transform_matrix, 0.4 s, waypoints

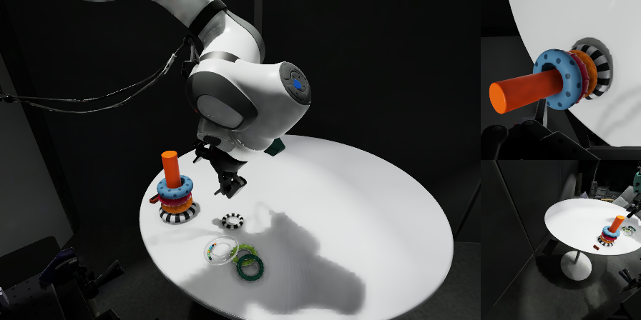R 506 -29 164, -3 67 -74, 7 -73 -68, 88. Camera 192 -493 508, 60 65 -47, 73 -68 -1
matrix: 0.997 0.070 -0.032 0.506 0.073 -0.734 0.675 -0.029 0.024 -0.675 -0.737 0.164; gripper: 0.088

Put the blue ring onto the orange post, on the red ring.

matrix: 0.997 0.060 -0.058 0.496 0.083 -0.741 0.666 -0.032 -0.003 -0.669 -0.743 0.169
